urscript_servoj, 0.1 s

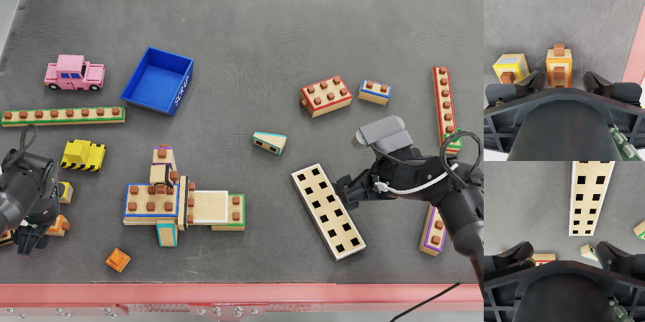R joints -4 76 -55 17 45 -33, 329 -256 132, 46 18 -87, -37 93 0, 83. L joints -1 95 -59 17 60 -95, 295 323 34, 2 25 -97, -99 14 2, 48. Camera -6 -4 840, 46 -5 -88, -4 -100 3
servoj([-0.0707, 1.3339, -0.9579, 0.2906, 0.7794, -0.5726]) # right
rq_move(8) # right
servoj([-0.0186, 1.6585, -1.0366, 0.2964, 1.0473, -1.6583]) # left
rq_move(111) # left

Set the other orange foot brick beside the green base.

rq_move(2) # right
servoj([-0.0112, 1.6675, -1.0193, 0.2998, 1.0013, -1.6610]) # left
rq_move(113) # left
